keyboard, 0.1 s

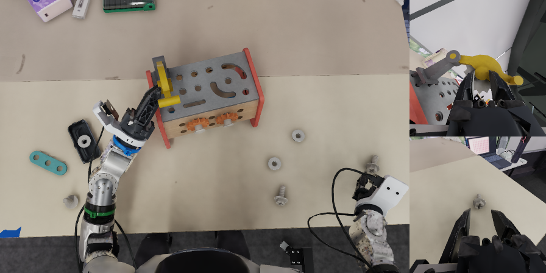R 415 800 109, 43 53 73, 86 0 -50, 38. L -85 592 249, 52 -44 73, 16 -79 -59, 26. Camera 847, 1 97 26, 100 -1 0

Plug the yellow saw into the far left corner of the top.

L> f1 x26
